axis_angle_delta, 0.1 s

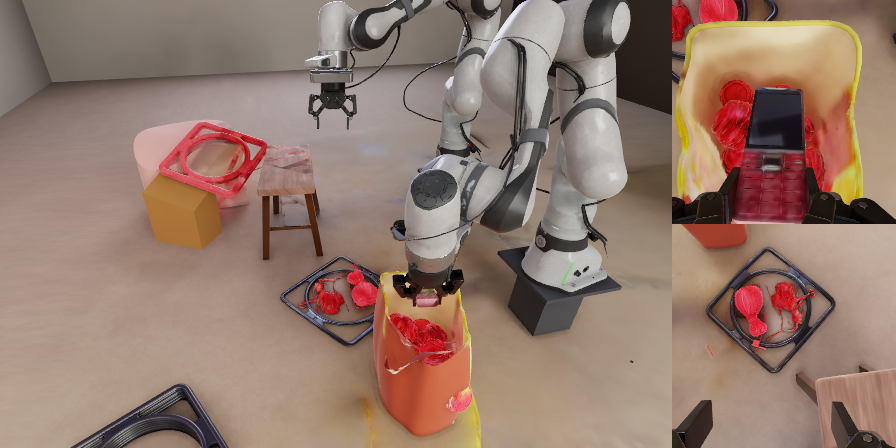R 521 -152 511, 7 25 -97, 97 -26 0, 88. L 453 453 331, -22 -27 -94, -95 27 14, 49. Camera 792 1033 935, -19 -82 -54, -97 23 0

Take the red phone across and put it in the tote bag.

right position: 0.0 0.0 0.0; gripper: 8.8
left position: 0.0 -0.1 -0.1; rotation: -0.69 0.52 0.51 0.2; gripper: 0.9
